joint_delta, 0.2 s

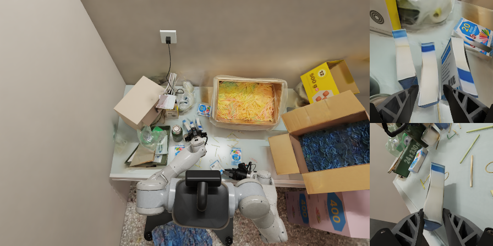R joints -128 -60 100 -88 28 23 71, 159 -186 45, 26 89 -39, 44 -46 -77, 23. L joints 79 -83 -41 -91 -60 18 68, 430 5 64, 66 5 -75, 22 -97 13, 35. Camera 3 56 1378, 35 1 -94, 1 -100 -1

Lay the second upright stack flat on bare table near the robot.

R507499494511498493500493 L502488485520514507482498
